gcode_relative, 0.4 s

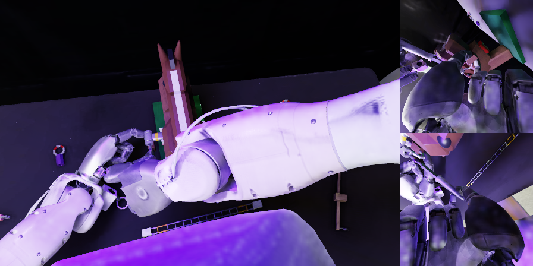R 353 79 152, 34 0 -94, 0 -100 0, 10, tips -44 -82 191, -42 -103 196, -27 -77 97, -7 -80 92, 12 -87 82. L 476 84 95, 10 -96 -26, 100 10 1, 12, tips -44 81 186, -43 108 192, -27 81 96, -7 82 90, 12 88 79. Camera 173 13 798, 42 -6 -91, -13 -99 0

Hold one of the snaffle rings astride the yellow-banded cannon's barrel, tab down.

T1 G91 G1 X4.0 Y0.2 Z-0.3 A0.0 B0.0 C0.0 S1.9
T2 G91 G1 X0.0 Y0.0 Z0.0 A0.0 B0.0 C0.0 S0.0
